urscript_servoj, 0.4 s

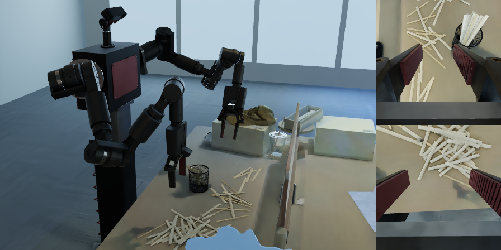R joints -69 60 127 -110 45 143 16, 446 -434 181, 0 2 -100, -1 -100 -2, 86. L joints 10 83 -51 -59 -73 80 25, 529 -46 225, 1 -53 -85, -100 -2 0, 49. Camera 943 -1675 885, -32 88 -34, 94 35 0
servoj([-1.2067, 1.0556, 2.2104, -1.9213, 0.7927, 2.4877, 0.2790]) # right
rq_move(0) # right
servoj([0.1686, 1.4568, -0.8866, -1.0254, -1.2727, 1.4015, 0.4407]) # left
rq_move(110) # left

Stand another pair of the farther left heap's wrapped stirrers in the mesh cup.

servoj([0.1993, 1.4849, -0.7954, -0.6865, -1.4340, 1.2631, 0.7681]) # left
rq_move(107) # left
